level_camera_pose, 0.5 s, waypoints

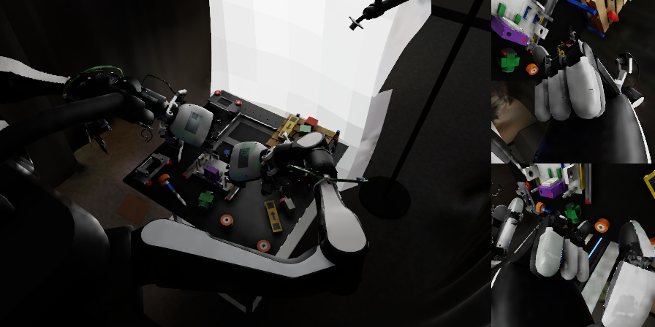R 18 795 586, -9 97 -23, 94 0 -34, 42, tips 36 104 71, 37 38 77, 23 74 6, 39 72 -7, 54 70 -19. L -139 765 701, -9 98 -17, 97 5 -26, 67, tips 33 -119 76, 35 -27 81, 19 -74 13, 34 -73 -1, 49 -73 -14. Camera 899, 0 77 64, 100 0 0
R504699397491597477594500466042t500500500i500500500m500500500r500500500l500500500 L465691425491598483597505474067t500500500i500500500m500500500r500500500l500500500

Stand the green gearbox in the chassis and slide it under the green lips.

R505699396492597477594500466048 L466692419499600503596502472055t501504500i501496499
